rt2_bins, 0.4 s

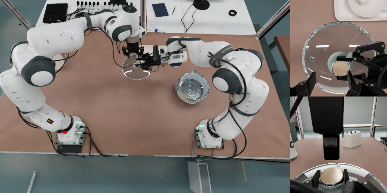R 439 37 244, -1 97 -23, 100 1 0, 48. L 442 58 296, -2 0 -100, 2 -100 0, 64. Camera -170 -21 1092, 37 -1 -93, 2 -100 2

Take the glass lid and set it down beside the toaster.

0 128 129 128 128 128 128 232 128 128 128 128 128 128 69
